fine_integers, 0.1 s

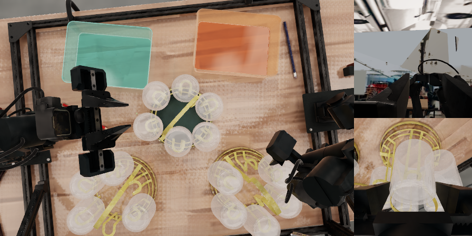R -134 -242 199, -29 30 -91, -73 -68 1, 70. L 30 90 396, 0 -84 54, -100 0 0, 29. Camera 0 9 799, 4 -1 -100, -11 -99 1
-13356,-24157,19879,-26792,11620,5917,7027,2989,8994,39608,7766,-7834,14269,2911

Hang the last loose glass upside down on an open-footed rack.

-13370,-24175,18844,-26762,11573,5953,5738,2990,8994,39616,7766,-7842,14261,2998
